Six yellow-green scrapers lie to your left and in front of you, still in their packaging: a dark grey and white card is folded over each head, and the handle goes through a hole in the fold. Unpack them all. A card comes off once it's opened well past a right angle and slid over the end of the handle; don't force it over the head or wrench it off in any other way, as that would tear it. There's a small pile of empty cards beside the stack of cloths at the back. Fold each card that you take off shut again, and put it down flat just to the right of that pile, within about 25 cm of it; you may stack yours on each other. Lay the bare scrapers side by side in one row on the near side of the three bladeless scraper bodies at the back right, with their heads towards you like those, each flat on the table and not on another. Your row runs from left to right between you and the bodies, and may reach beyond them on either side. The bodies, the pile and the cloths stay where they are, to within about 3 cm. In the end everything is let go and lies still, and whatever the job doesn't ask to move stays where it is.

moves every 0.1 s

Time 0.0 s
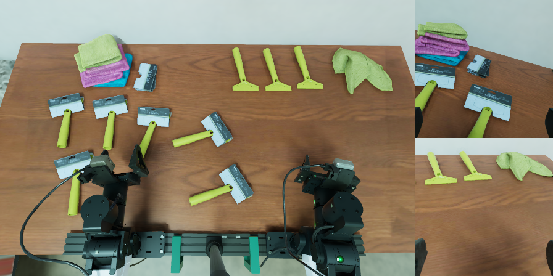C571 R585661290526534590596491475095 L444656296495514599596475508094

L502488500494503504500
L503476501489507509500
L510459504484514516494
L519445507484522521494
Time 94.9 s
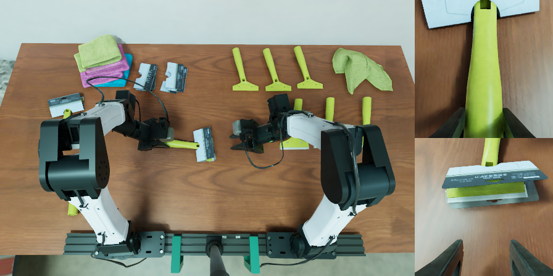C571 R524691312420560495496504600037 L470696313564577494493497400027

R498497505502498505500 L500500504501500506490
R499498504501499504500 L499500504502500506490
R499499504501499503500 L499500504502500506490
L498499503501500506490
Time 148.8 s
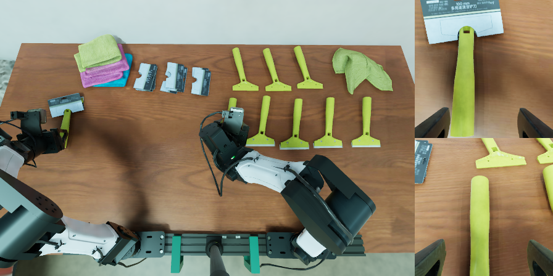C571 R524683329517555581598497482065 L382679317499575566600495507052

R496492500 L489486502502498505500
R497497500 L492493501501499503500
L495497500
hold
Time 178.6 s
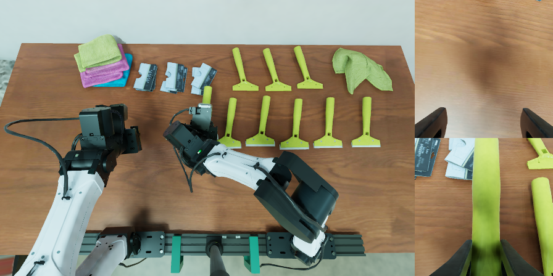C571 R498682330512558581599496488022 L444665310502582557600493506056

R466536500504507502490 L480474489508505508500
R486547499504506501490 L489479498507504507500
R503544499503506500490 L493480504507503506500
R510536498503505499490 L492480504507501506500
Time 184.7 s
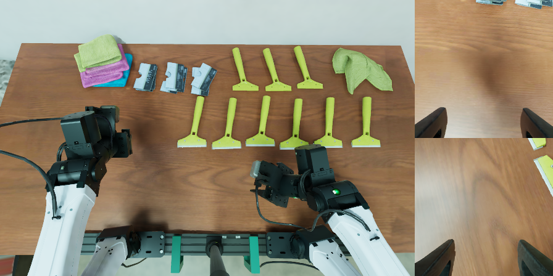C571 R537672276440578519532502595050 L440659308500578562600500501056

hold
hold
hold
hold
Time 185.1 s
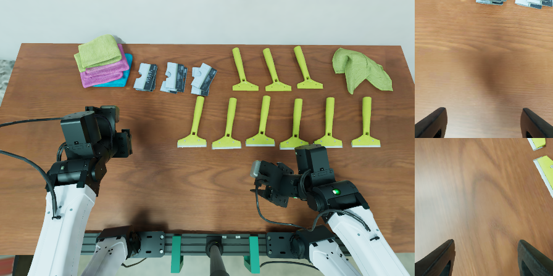C571 R537672276440578519532502595050 L440659308500578562600500501056

hold
hold
hold
hold
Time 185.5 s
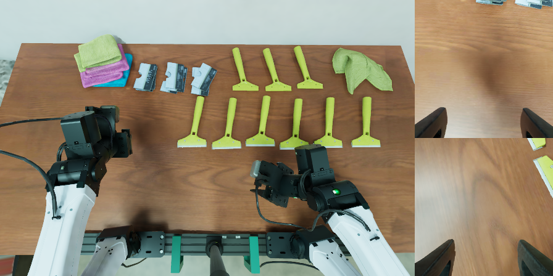C571 R537672276440578519532502595050 L440659308500578562600500501056

hold
hold
hold
hold
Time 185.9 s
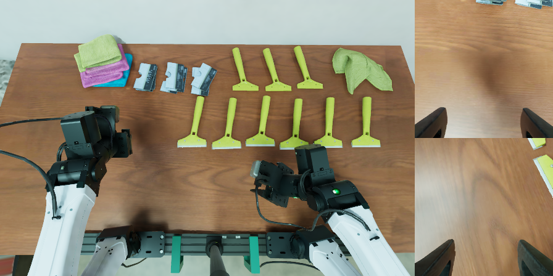C571 R537672276440578519532502595050 L440659308500578562600500501056

done
